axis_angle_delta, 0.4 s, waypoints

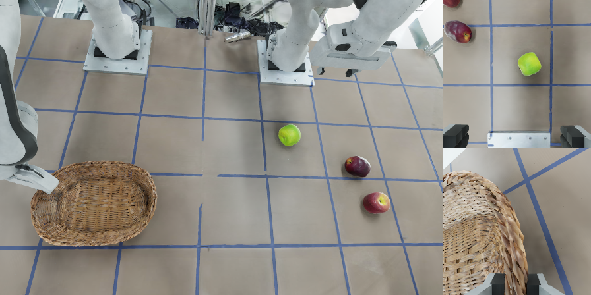R 638 -459 95, 31 35 -88, -25 -87 -43, 15. L 320 380 320, -4 1 -100, -1 -100 -1, 78. Camera 809 -25 847, -40 11 -91, 0 99 12

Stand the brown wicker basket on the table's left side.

right position: -2.0 12.6 1.5; rotation: 0.47 0.31 -0.82 1.7; gripper: 0.0
left position: 1.3 0.9 -0.9; rotation: 0.01 0.04 1.00 1.3; gripper: 7.8
